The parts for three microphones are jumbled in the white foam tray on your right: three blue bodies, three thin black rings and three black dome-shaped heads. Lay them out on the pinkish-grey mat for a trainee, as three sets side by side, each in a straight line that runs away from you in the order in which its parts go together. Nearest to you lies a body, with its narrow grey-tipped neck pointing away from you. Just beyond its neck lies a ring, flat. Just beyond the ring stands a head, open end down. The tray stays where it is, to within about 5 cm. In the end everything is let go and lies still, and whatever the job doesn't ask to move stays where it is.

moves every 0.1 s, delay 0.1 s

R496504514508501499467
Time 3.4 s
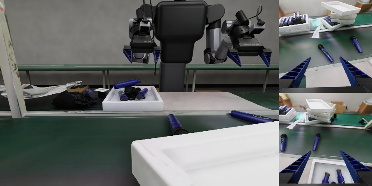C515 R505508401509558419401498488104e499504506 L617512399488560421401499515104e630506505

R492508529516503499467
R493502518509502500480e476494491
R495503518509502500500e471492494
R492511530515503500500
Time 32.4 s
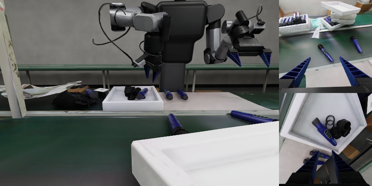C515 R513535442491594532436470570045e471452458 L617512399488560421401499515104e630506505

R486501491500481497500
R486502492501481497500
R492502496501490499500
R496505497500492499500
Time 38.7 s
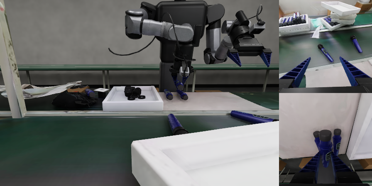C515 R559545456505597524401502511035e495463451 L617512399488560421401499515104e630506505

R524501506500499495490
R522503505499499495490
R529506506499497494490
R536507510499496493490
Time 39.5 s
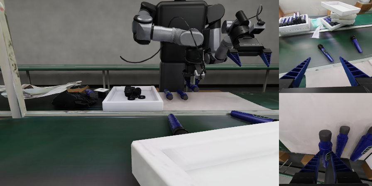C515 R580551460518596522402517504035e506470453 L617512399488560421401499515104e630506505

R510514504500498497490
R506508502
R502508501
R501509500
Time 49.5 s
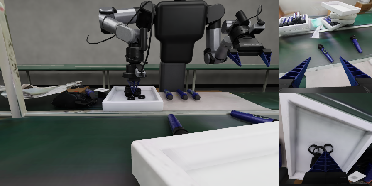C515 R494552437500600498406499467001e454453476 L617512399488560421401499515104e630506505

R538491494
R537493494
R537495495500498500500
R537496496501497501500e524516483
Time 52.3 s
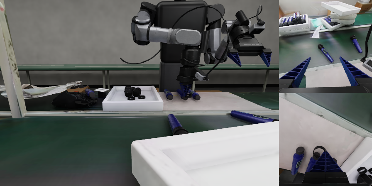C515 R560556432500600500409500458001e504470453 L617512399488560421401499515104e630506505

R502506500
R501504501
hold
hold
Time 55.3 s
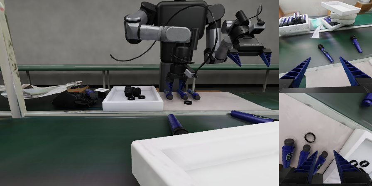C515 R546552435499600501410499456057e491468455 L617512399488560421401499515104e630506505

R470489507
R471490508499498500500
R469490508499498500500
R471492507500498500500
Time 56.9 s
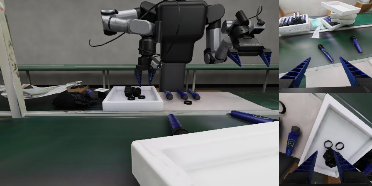C515 R507544444500600499415499448057e456455473 L617512399488560421401499515104e630506505

R493501501
R493501501
R493501501
R493501501
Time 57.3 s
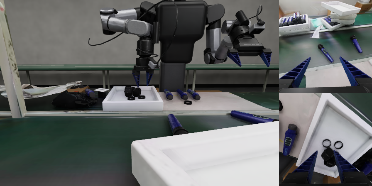C515 R504544445500600499415499448057e455454475 L617512399488560421401499515104e630506505

R494501501
R497500500
hold
hold
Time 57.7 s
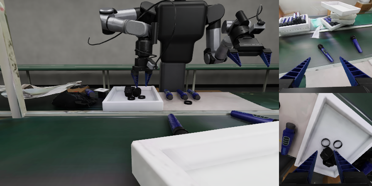C515 R503545445500600499415499448057e454454476 L617512399488560421401499515104e630506505

hold
R499511500
R499521500501500499500
R500523503
R499518501
R500515501
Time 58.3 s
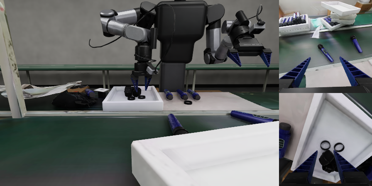C515 R502552445501600499415500448057e455457476 L617512399488560421401499515104e630506505

R500513501
R500510501
R500508501
R501507501
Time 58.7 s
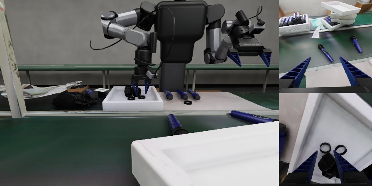C515 R502556445501600499415500448057e456460476 L617512399488560421401499515104e630506505

R501507501
R500507501
R500507501
R500505501
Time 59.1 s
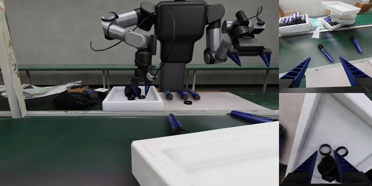C515 R502559445501600499415500448057e456461476 L617512399488560421401499515104e630506505

R501502501
hold
hold
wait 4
R500500500500500500460
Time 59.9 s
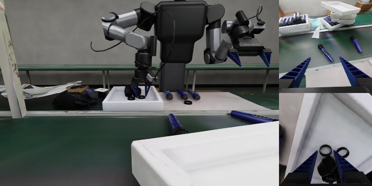C515 R502559445501600499415500448057e457461476 L617512399488560421401499515104e630506505

R499500500500500500460
R499500500500500500460
R500500500500500500461
R500500500500500500461
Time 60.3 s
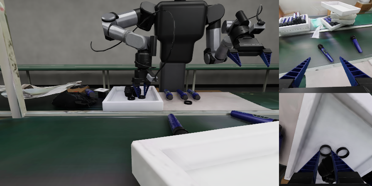C515 R502559445501600499415500448040e457461476 L617512399488560421401499515104e630506505

R500500500500500500461
R502494498
R504488495
R510477490
R514470487
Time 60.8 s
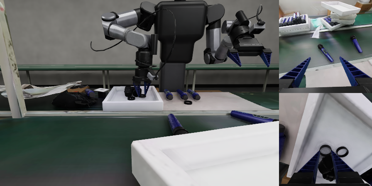C515 R504556444500600500415500448040e457461475 L617512399488560421401499515104e630506505

R526471485
R535474486
R539483488
R536490489499502500490
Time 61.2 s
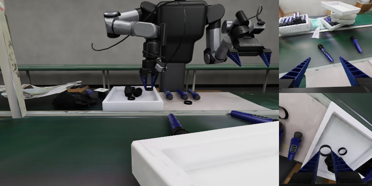C515 R515546440500600500415500448040e463460468 L617512399488560421401499515104e630506505

R528495494
R527499494500502500490e523512488
R531502494500503500490e527513487
R529502495
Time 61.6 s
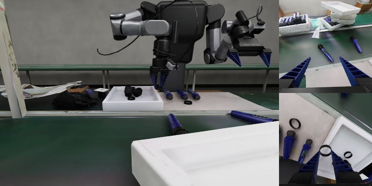C515 R525545437500600500413500450040e471463462 L617512399488560421401499515104e630506505

R526507495500502501490
R528513495500503501490
R525511497500503500490
R515516497
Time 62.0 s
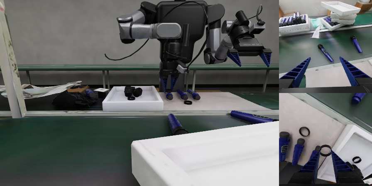C515 R539548436500600500411500454040e483468458 L617512399488560421401499515104e630506505

R510521497500502500490
R507521500
R505517500
R503510500
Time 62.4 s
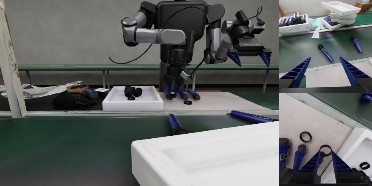C515 R544556435500600500410500456040e488471458 L617512399488560421401499515104e630506505

R501508500
R500509500
R500510501
R500508500
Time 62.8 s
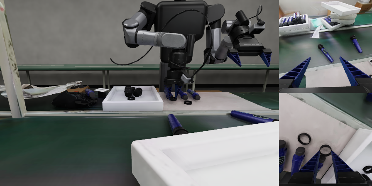C515 R544560435500600500410500456040e490473458 L617512399488560421401499515104e630506505

R500506500
R500506500
R500507500
R500507500
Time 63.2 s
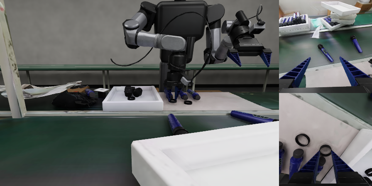C515 R544562435500600500410500456040e490474459 L617512399488560421401499515104e630506505

R500504500
hold
hold
hold
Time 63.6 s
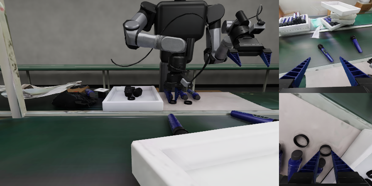C515 R544563435500600500410500456040e491475459 L617512399488560421401499515104e630506505

R500500500500501500519
R500499500500501500519
R500492500500500500516
R500486500
R495475499
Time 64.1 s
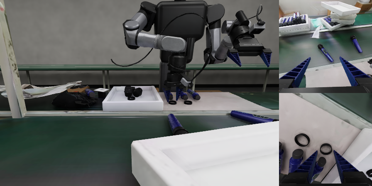C515 R544562436500600500410500456057e490474459 L617512399488560421401499515104e630506505

R490467499
R477466499
R466469501
R461478502500501500500
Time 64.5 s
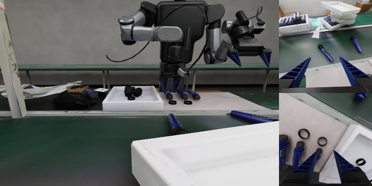C515 R538550436500600500410500457057e483469458 L617512399488560421401499515104e630506505

R465486503500502500500
R470490503
R471492503500502500500
R467493503500503499500
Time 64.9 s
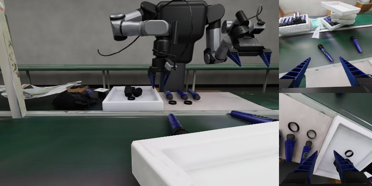C515 R524545437500600500409500458057e470463463 L617512399488560421401499515104e630506505

R468494503500503499500
R469495503499503500500
R467496503499503500500
R468496503
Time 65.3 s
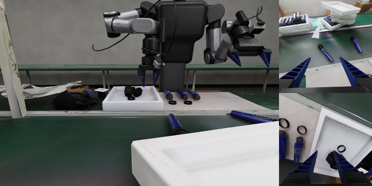C515 R510543438500600499408500462057e460458470 L617512399488560421401499515104e630506505

R469497503500502500500
R472499503500503500500
R475500502e488496516
R480499501e491498514
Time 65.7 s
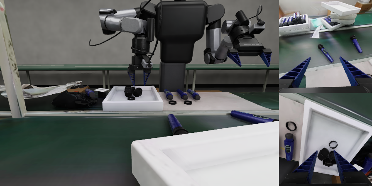C515 R498542439500600499406500465057e454454476 L617512399488560421401499515104e630506505

R487499501
R490501500
R491503501500501499500
R489503501
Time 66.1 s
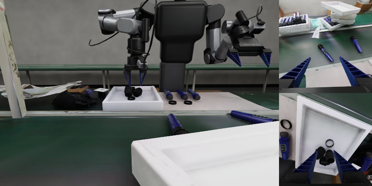C515 R493543439500600499406500465057e451453480 L617512399488560421401499515104e630506505

R491502500
R493502500
R493502500
R493501500
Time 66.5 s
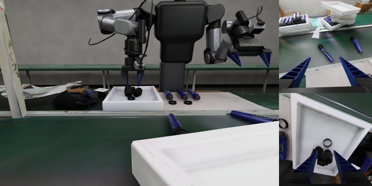C515 R490544440501600499406501466057e450453481 L617512399488560421401499515104e630506505

R493501500
R495501500
R497500500
R498499500
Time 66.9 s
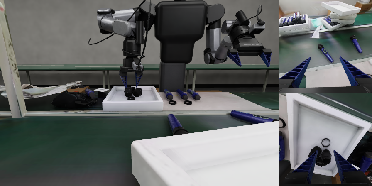C515 R488545440501600499406501466057e450452482 L617512399488560421401499515104e630506505

hold
hold
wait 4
R500512500
R500522500500501500500
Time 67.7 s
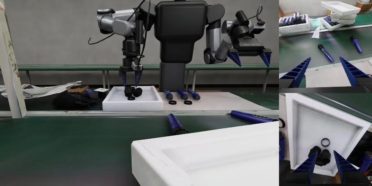C515 R488545439501600499406500466057e450453483 L617512399488560421401499515104e630506505

R500524502
R500519501
R500515501
R500512501
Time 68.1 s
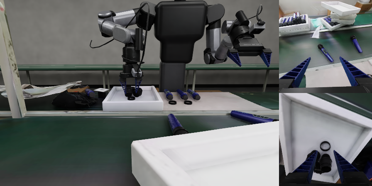C515 R488553439501600499406500467057e451457482 L617512399488560421401499515104e630506505

R500510501
R500509501
R500508501
R500508501
